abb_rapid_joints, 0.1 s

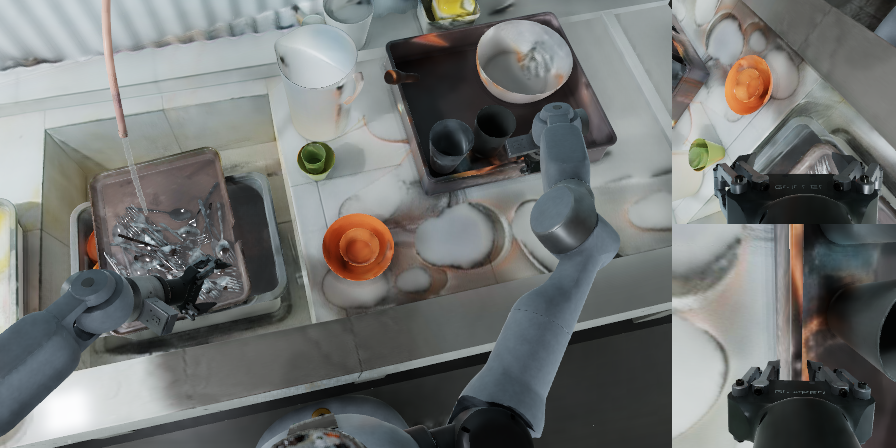R joints -154 -46 54 32 41 18 -44, 575 -685 76, 22 -16 -96, 97 -8 23, 32. L joints 117 25 -68 -120 -19 -6 40, 408 119 249, 19 -54 -82, -62 58 -53, 90. Camera 75 -30 1253, 37 -10 -92, -27 -96 0
T_ROB_R: MoveAbsJ [-154.3,-45.6,53.9,31.8,40.8,17.8,-44.4], vmax, fine, tool0;
T_ROB_R: g_MoveTo 32.2;
T_ROB_L: MoveAbsJ [116.6,25.0,-68.1,-120.0,-18.8,-5.8,39.6], vmax, fine, tool0;
T_ROB_L: g_MoveTo 90.4;

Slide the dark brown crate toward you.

T_ROB_R: MoveAbsJ [-154.2,-45.6,53.9,31.9,40.7,17.7,-44.5], vmax, fine, tool0;
T_ROB_R: g_MoveTo 0.0;
T_ROB_L: g_MoveTo 90.5;
